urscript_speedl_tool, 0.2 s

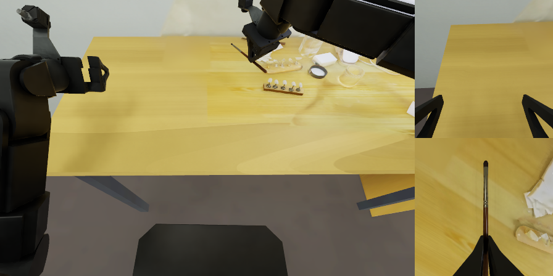R 126 319 442, -16 96 22, 83 1 56, 5. L -281 290 346, 1 58 82, 100 0 -2, 99. Base. Camera 386, 1 86 51, 100 -1 0

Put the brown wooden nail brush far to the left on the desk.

speedl(in_tool([0.109, -0.082, 0.036, 0.00, -0.01, 0.09]), a=5) # right
rq_move(254) # right
speedl(in_tool([0.000, 0.000, 0.000, 0.00, 0.00, 0.00]), a=5) # left
rq_move(2) # left
set_base([0.000, 0.000, 0.00])
